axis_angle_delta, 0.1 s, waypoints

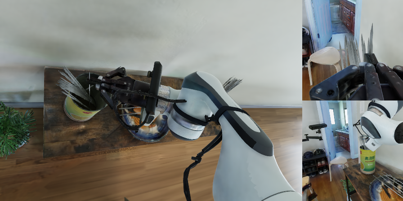R 617 92 291, 30 93 -21, 95 -30 0, 3. Camera 447 197 769, 20 -51 -84, -12 -86 49

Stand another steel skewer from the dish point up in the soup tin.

position: -0.1 0.0 0.1; rotation: -0.51 0.86 -0.04 0.7; gripper: 1.9
